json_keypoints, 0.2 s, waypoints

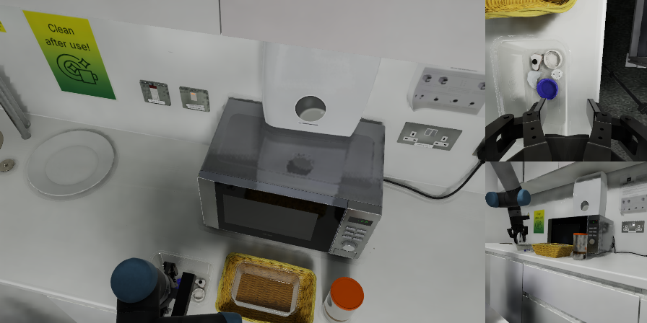R 410 246 79, 23 0 -97, -97 0 -23, 49. Camera 135 1 1025, 60 14 -79, 22 -97 0
{"arm": {"points": [382.3, 246.5, 195.4, 443.5, 246.6, 86.5, 376.4, 246.4, 70.7]}}

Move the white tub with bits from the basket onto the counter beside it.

{"arm": {"points": [360.3, 246.8, 266.5, 439.1, 247.0, 161.9, 337.2, 246.8, 137.6]}}
